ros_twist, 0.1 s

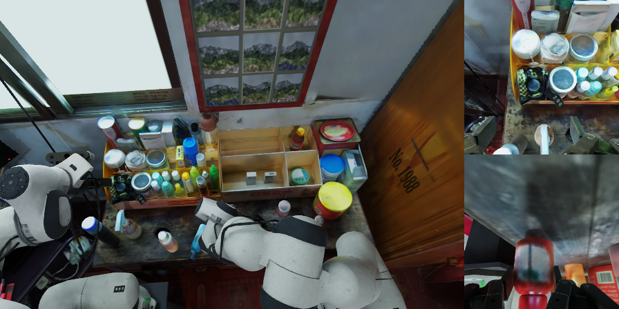R 212 -169 55, -21 -79 -58, 96 -26 0, 49. L 343 442 387, 45 -1 -89, 1 -100 1, 88. Camera -93 -8 1179, 55 -2 -83, -7 -100 -2

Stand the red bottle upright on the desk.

right_twist: {linear: {x: 0.002, y: -0.003, z: -0.026}, angular: {x: 0.01, y: 0.04, z: 0.03}}
right_gripper: {position: 0.010}
left_twist: {linear: {x: 0.000, y: 0.000, z: 0.000}, angular: {x: 0.00, y: 0.00, z: 0.00}}
left_gripper: {position: 0.088}
